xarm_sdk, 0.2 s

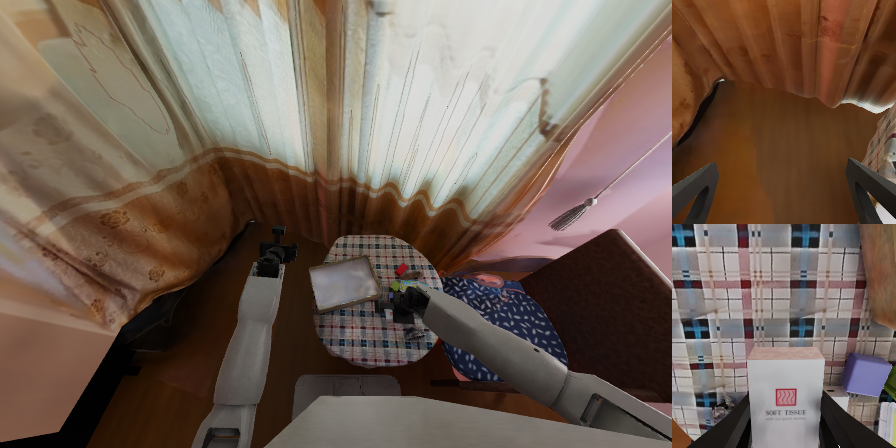R 371 -175 83, 1 12 -99, 100 -4 0, 40. L 599 279 222, 77 6 -63, -3 -99 -14, 89. Base. Camera 158 59 953, 60 0 -80, 0 -100 0
right.set_servo_cartesian([370.7, -174.6, 83.1, 179.9, -7.1, 88.0])
right.set_gripper_position(382)
left.set_servo_cartesian([599.1, 278.6, 222.4, -167.7, -49.8, -11.4])
left.set_gripper_position(845)
base.move(0.0, 0.0, 0.0)

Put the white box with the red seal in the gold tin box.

right.set_servo_cartesian([385.8, -171.7, 99.4, 178.3, -7.3, 87.9])
right.set_gripper_position(362)
left.set_servo_cartesian([599.4, 278.6, 222.6, -167.7, -49.8, -11.4])
left.set_gripper_position(844)
base.move(-0.2, -0.1, 0.0)
